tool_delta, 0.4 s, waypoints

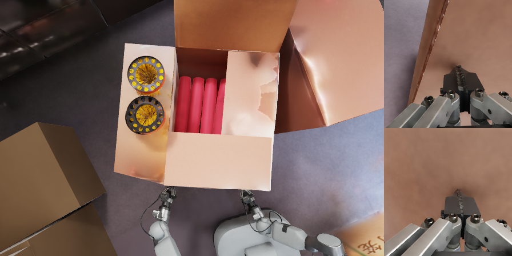R 305 1396 -231, -40 31 86, 81 -32 49, 0. L -108 1313 -207, 24 47 85, 92 -38 -5, 0. Camera 1794, 0 100 8, 100 0 0

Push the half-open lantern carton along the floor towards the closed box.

R517503514498502502500 L540502506499507501500
